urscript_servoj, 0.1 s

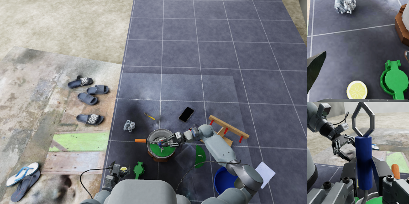R joints -25 46 -33 69 53 22 -81, 376 -47 348, -27 96 -12, 96 27 -1, 20. L joints 115 -75 -30 -122 -9 17 1, 285 205 208, 77 -14 -62, -17 -98 0, 101. Camera 73 -28 1434, 49 3 -87, 4 -100 -1
servoj([-0.4310, 0.8041, -0.5685, 1.2100, 0.9271, 0.3883, -1.4075]) # right
rq_move(205) # right
servoj([2.0075, -1.3031, -0.5160, -2.1311, -0.1508, 0.2887, 0.0153]) # left
rq_move(0) # left

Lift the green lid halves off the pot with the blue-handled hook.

servoj([-0.4318, 0.7365, -0.5590, 1.3313, 0.9392, 0.3435, -1.3687]) # right
rq_move(255) # right
